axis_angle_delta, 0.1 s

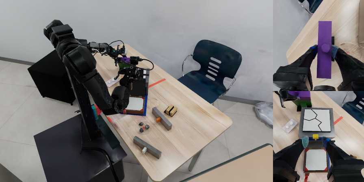R 327 -26 193, 49 60 -64, 77 -63 0, 35. L 417 244 121, 74 -8 -67, -53 -69 -50, 32. Camera -124 -718 825, 41 61 -68, 83 -56 0

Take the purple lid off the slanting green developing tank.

right position: 0.0 0.0 0.0; gripper: 3.6
left position: -1.1 -1.0 2.2; rotation: -0.91 -0.31 0.29 0.8; gripper: 0.0
